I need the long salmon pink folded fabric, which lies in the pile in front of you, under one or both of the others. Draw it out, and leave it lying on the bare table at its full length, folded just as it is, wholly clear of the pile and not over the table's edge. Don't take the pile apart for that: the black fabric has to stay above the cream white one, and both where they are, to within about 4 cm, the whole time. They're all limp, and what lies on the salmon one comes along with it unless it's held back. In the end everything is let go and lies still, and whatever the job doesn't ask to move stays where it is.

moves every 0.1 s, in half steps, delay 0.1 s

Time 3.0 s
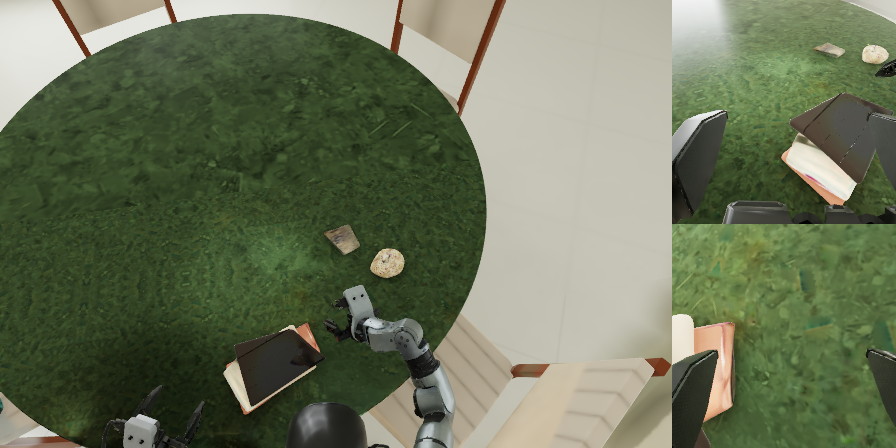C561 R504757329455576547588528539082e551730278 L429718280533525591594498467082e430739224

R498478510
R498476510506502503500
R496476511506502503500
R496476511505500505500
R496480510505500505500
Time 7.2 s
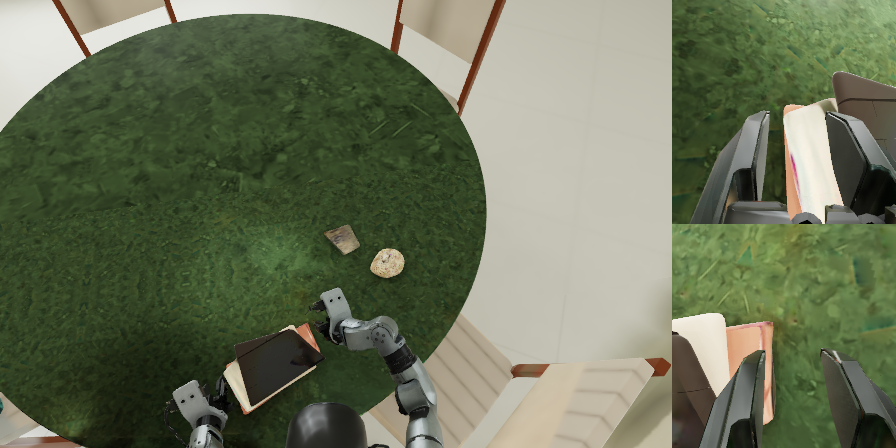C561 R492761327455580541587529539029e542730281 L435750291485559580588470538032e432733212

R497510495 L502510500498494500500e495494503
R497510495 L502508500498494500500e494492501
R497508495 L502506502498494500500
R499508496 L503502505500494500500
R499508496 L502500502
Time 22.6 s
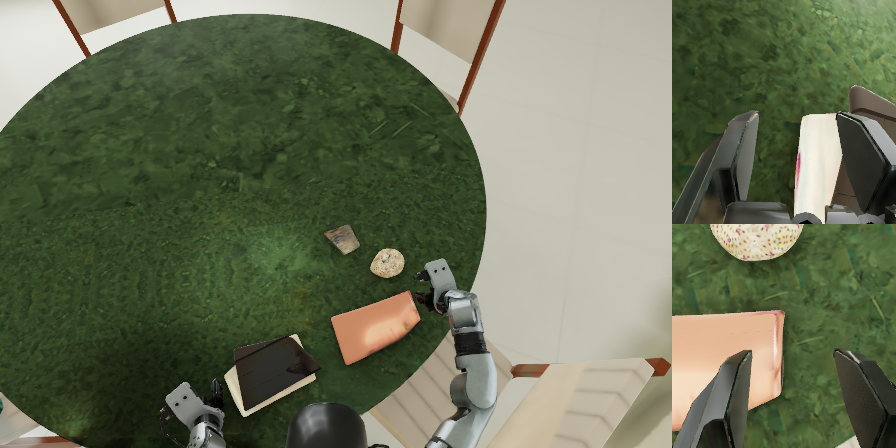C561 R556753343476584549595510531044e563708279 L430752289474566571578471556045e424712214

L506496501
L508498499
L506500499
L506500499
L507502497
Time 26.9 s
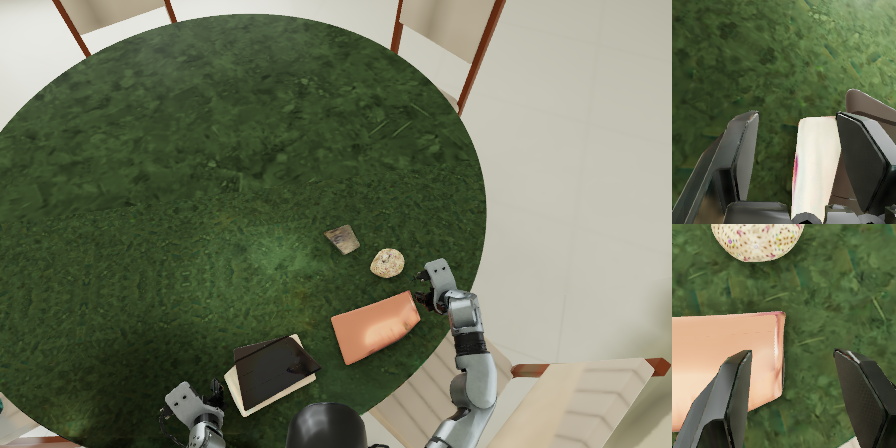C561 R555753343475584549595510531044e563708279 L430752289474565571578470556045e424712214

done
